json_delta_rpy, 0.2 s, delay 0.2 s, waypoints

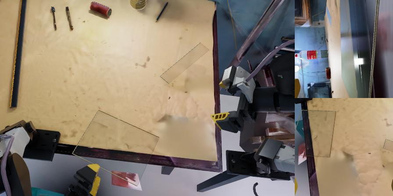R 88 -189 287, 20 75 -63, 97 -25 1, 93. L -99 138 41, 85 -45 -25, -24 9 -97, 94. Camera -193 -21 820, 45 3 -89, 11 -99 2

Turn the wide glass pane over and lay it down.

{"right": {"position": {"x": -1.5, "y": -1.3, "z": -5.2}, "rotation": {"roll": -0.8, "pitch": 0.5, "yaw": 0.4}, "grip": 1.00}, "left": {"position": {"x": 23.2, "y": -13.7, "z": -7.8}, "rotation": {"roll": 0.0, "pitch": 0.2, "yaw": 0.0}}}
